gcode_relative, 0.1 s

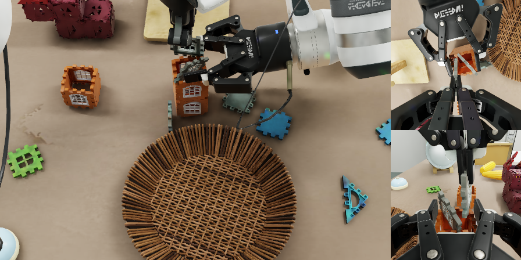R 555 35 119, -13 98 -18, 99 13 0, 54. L 567 41 168, 9 0 -100, -99 11 -9, 6. Camera -7 2 867, 50 2 -86, 4 -100 0

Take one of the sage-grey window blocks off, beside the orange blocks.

T1 G91 G1 X0.0 Y0.0 Z0.0 A0.0 B0.0 C0.0 S54.2
T2 G91 G1 X-0.5 Y1.1 Z6.0 A0.0 B0.0 C0.0 S0.0
